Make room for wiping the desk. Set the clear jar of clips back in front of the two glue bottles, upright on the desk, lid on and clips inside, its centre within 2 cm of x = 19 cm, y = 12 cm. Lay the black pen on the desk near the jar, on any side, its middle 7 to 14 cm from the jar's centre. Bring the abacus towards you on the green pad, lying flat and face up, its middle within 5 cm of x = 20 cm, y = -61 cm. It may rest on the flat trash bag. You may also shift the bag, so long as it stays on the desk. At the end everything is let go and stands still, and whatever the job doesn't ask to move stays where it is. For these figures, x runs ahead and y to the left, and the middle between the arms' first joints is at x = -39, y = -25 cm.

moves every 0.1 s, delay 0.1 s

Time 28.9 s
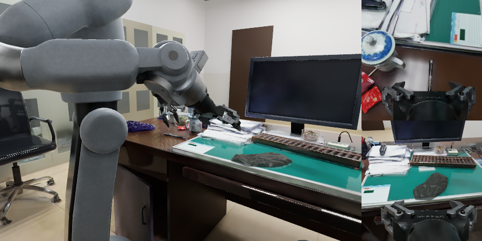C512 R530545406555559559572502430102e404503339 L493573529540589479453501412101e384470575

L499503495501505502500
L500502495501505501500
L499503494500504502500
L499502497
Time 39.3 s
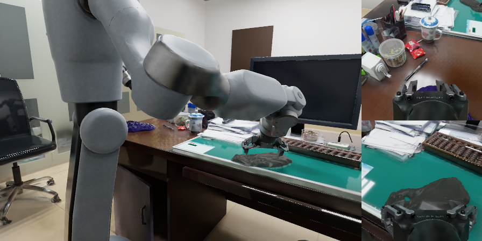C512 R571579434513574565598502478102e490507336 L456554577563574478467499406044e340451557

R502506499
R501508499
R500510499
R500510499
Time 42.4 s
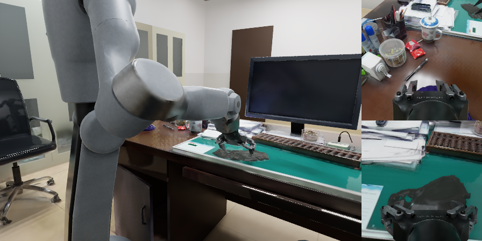C512 R552581450538574555583500444103e476516337 L456554577563574478467499406044e339451557

R460502525501511502500
R460502525500510502500e492518516
R459502525501510503500e488521521
R461502525501510502500
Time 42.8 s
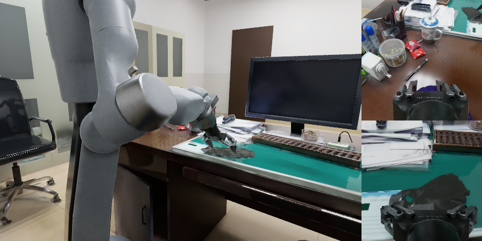C512 R540582459547574547571500430103e473521342 L456554577563574478467499406044e339451557

R461502525501511502500
R467502521501509502500e484520526
R473502517501507502500e496511519
R487495510500503502500
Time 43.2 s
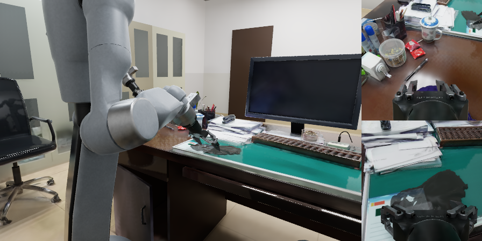C512 R528582467554574540559500419103e466530352 L456554577563574478467499406044e339451557

R495488508
R512471502e522495501
R523456500e542486496
R521465500502500497500
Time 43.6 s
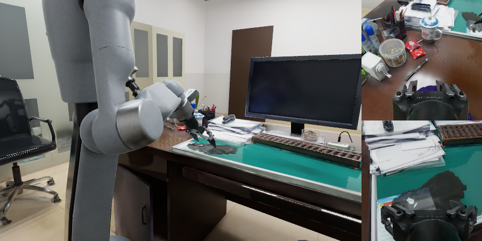C512 R527577469551577539558502419103e469530355 L456554577563574478467499406044e339451557

R509483502501500497500
R500496502
R501496502
R502495502
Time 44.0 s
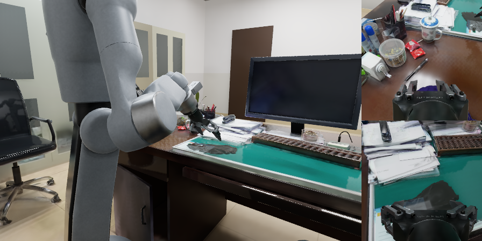C512 R530571468553576538558501419103e475528354 L456554577563574478467499406044e339451557

R502495502
R501496501
R501498500
hold
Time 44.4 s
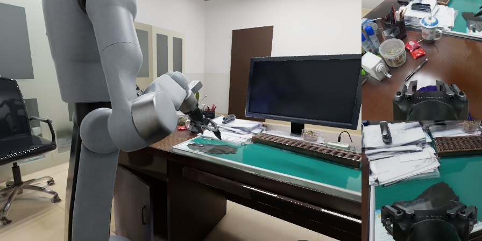C512 R530571469553575539558501419103e476528354 L456554577563574478467499406044e339451557

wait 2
R515498497500503500500
R529496494499506500500
R538495493498508499500e522497510
R537495494498508499500e526495511
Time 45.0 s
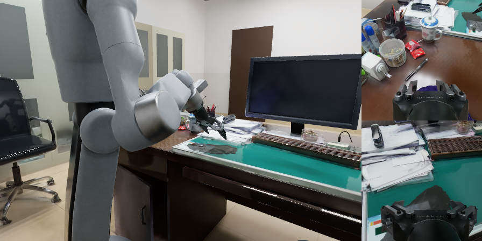C512 R537569467555576536553501416103e478528356 L456554577563574478467499406044e339451557

R538496492497508499500
R537497492497508499500
R537496494497508499500e524493511
R537496494498507500500e529489510
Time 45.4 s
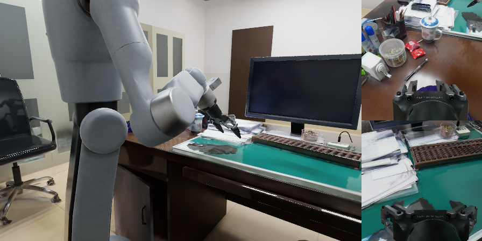C512 R551568464559576527543498410103e486527360 L456554577563574478467499406044e339451557

R539494492497507498500
R538496491497508499500
R536498495498508500500e524490513
R538497495498508499500e528485512
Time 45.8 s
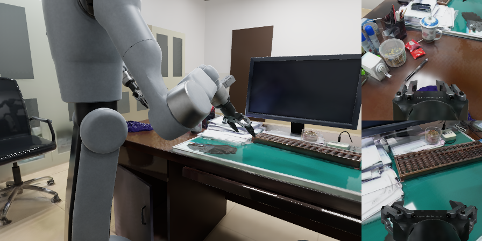C512 R565566462562577518534495406103e495524365 L456554577563574478467499406044e339451557

R539497493497508499500
R537499494497508499500
R537500497497508500500e523488518
R537500498497508500500e526484519
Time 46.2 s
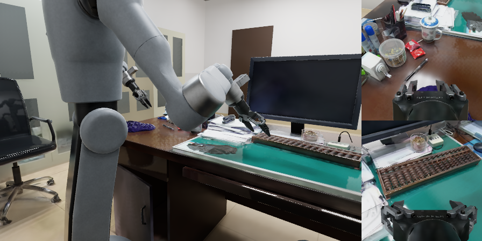C512 R580565460564577509523492403103e503520371 L456554577563574478467499406044e339451557

R540499497497508499500
R537502498497508499500
R536503500497509500500
R536503501497509500500e522482525
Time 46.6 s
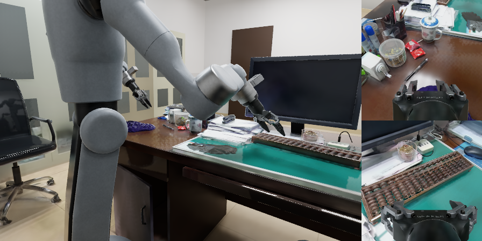C512 R595565459565576499512488401103e512515379 L456554577563574478467499406044e339451557

R537503501498508499500e523478524
R539502499497508499500
R537504499497508500500
R534503501497508500500
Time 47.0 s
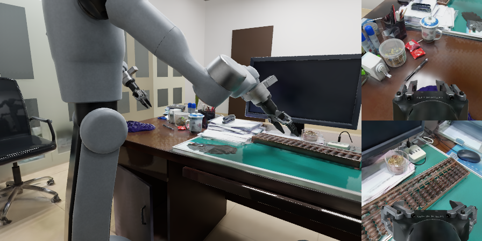C512 R609565459564576489500486401103e519509389 L456554577563574478467499406044e339451557

R521502499498505500500
R517502500498504500500e510485517
R518503500498504500500e511483518
R520500500498504499500
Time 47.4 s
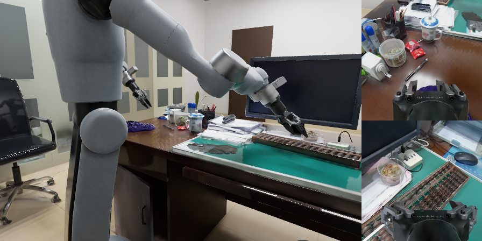C512 R618566460563576483493483402103e523505399 L456554577563574478467499406044e339451557

R515501500499504500500
R508502500
R507501500499501500500
R507502500499501499500e505490509
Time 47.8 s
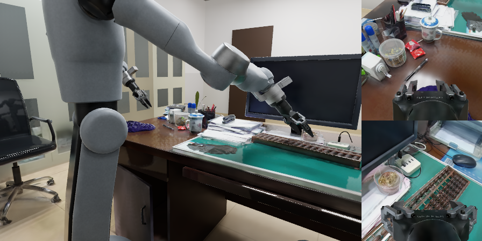C512 R624566460562575479489482402103e525500405 L456554577563574478467499406044e339451557

R507501501499502500500e505488509
R507499500
R507500501499501500500
R505502500
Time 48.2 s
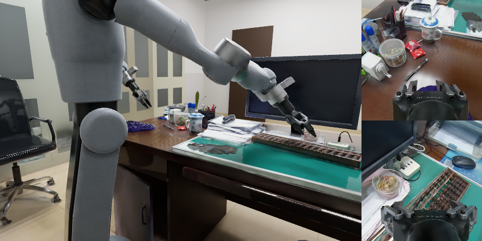C512 R627566460562575477486482403103e526497408 L456554577563574478467499406044e339451557

R505501501499501500500
R504500500
hold
Re502495501
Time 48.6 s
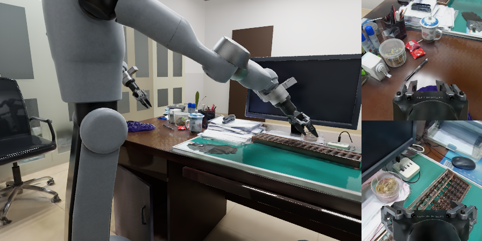C512 R629567460562575476485481403103e526496411 L456554577563574478467499406044e339451557

Re502495501
hold
hold
hold
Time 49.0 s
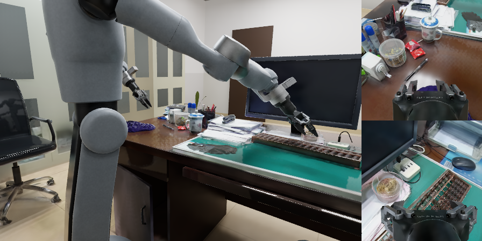C512 R629566460562575476486481403103e527495411 L456554577563574478467499406044e339451557

hold
hold
hold
hold
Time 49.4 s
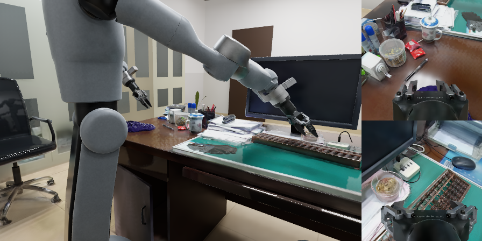C512 R628567460562575476486481403103e527495411 L456554577563574478467499406044e339451557

hold
R501511503
R503521505
R500524504
R499520502
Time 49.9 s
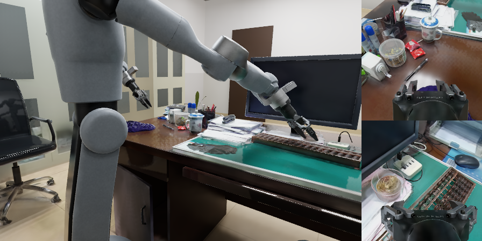C512 R630572461562575477486481403103e526495414 L456554577563574478467499406044e339451557

R495512496
R490506492
R487503483
R486502476
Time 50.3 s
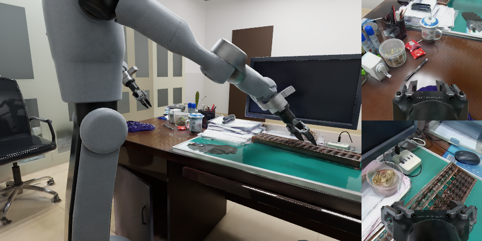C512 R628575459562575476485481403103e525497412 L456554577563574478467499406044e339451557

R483503472
R481503473
R477503477
R474503479
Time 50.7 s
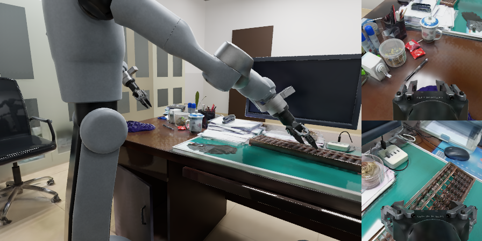C512 R622575448562574476485481403103e525501396 L456554577563574478467499406044e339451557

R472503481
R473503483
R481503489
R484503491
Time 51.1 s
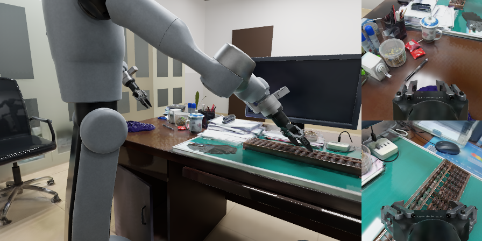C512 R613575441562574476485481403103e522504383 L456554577563574478467499406044e339451557

R485503491
R486504491
R488503493
R489503494
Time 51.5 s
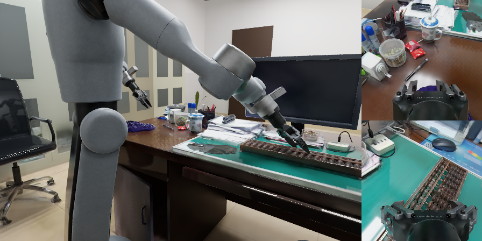C512 R608575438562574476485481403103e521505378 L456554577563574478467499406044e339451557

R492503495
R493503496
R493503495
R492503495
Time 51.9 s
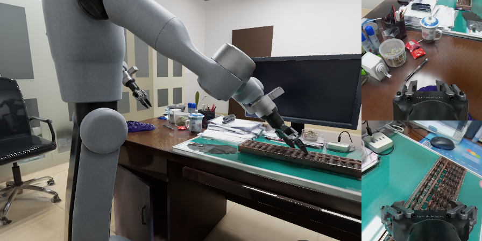C512 R606575436562575476485481403103e520505375 L456554577563574478467499406044e339451557

R492503495
R493503496
R495503497
R497503498e502496499
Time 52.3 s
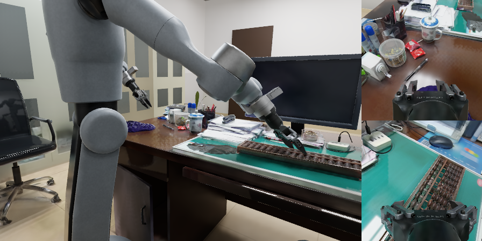C512 R604575435562574476485481403103e519505374 L456554577563574478467499406044e339451557

R497503498e502496499
R498502499
R499502499
R499502499
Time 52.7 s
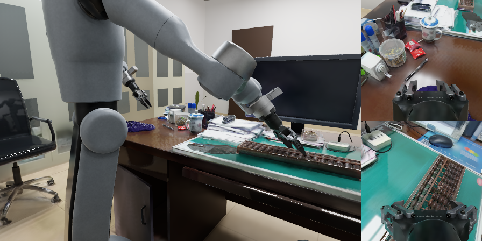C512 R604575435562575476485481403103e520504373 L456554577563574478467499406044e339451557

hold
hold
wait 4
R502491503
R505483506
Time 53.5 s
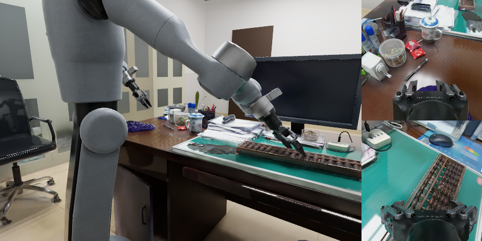C512 R603576435562575476485481403103e520504373 L456554577563574478467499406044e339451557

R502467504501498499500
R497456502502497499500
R491461496504490499500
R486470495507483499500
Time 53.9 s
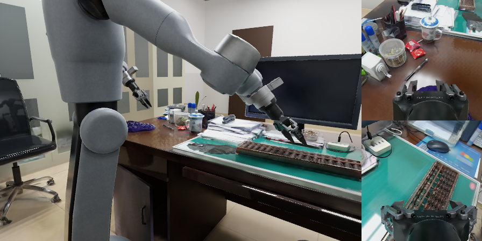C512 R602565434562575479489481402103e520500368 L456554577563574478467499406044e339451557

R480478488507480500500
R477479489506480500500
R477479489506481500500
R478480489506481500500
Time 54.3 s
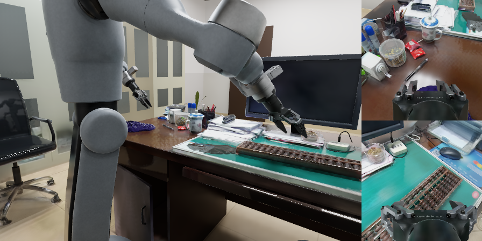C512 R595557429564577503516491402103e514489345 L456554577563574478467499406044e339451557

R479479487506481500500
R479480487506481500500
R482483488505484500500
R486487490503488500500
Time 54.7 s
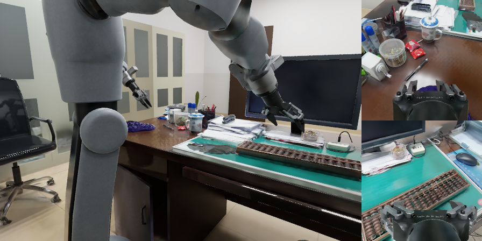C512 R587550424560576527542500409103e504474328 L456554577563574478467499406044e339451557

R492492496501494500500
R497496499
R499498503
R500498503
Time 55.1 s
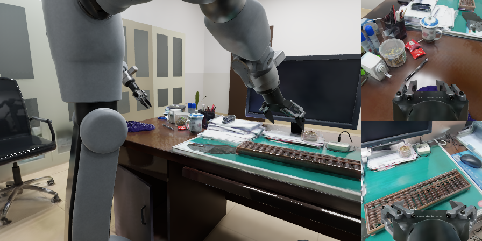C512 R584548421557575533548501412103e500467323 L456554577563574478467499406045e339451557

R500498503
R500498503
R500498503
R499499502
R499499502
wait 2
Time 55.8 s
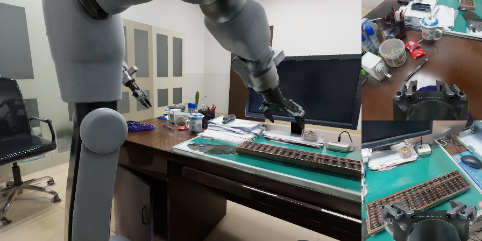C512 R584547422557575533549501413103e500468324 L456554577563574478467499406045e339451557

hold
hold
hold
hold
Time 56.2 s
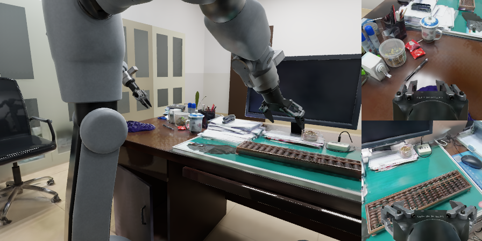C512 R584547422557575533549501413103e500468324 L456554577563574478467499406045e339451557

hold
hold
hold
hold
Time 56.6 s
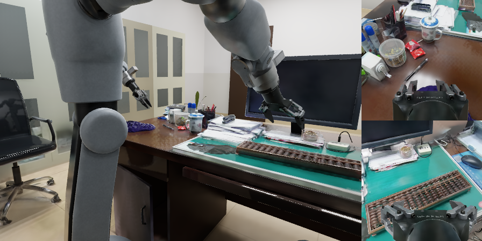C512 R584547422557575533549501413103e500468324 L456554577563574478467499406045e339451557

hold
hold
hold
hold
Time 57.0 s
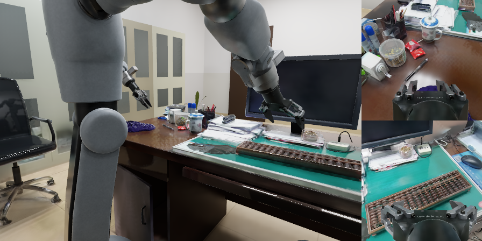C512 R584547422557575533549501413103e500468324 L456554577563574478467499406045e339451557

done
